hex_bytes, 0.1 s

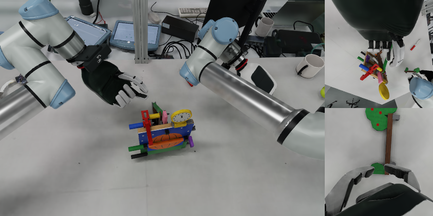R 437 726 528, 20 97 16, 75 -5 -66, 22, tips 24 111 202, 29 145 204, 11 102 144, -14 105 142, -31 108 141. L -28 569 405, 93 4 -36, -5 100 -3, 23, tips -29 102 209, -31 139 211, -15 98 148, 10 103 143, 26 109 141. Camera 804, 4 85 52, 100 -4 0

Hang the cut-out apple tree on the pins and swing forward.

82C85884E7E080481DB308008008008008008008008008008008008008008008008027FE805800800800AE7800800800800800800800800800800800800800800800
